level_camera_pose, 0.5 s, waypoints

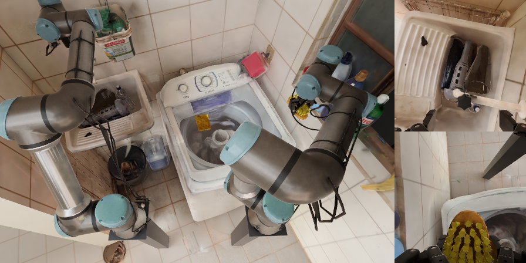R 438 815 600, 4 100 0, -96 4 -28, 61. L -568 752 856, 0 100 0, -53 0 85, 87. Camera 962, -2 85 52, 100 2 0
R610704400504600500404504472061 L358688464500600500447500585087

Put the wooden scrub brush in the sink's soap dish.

R579700440503600496405501469021
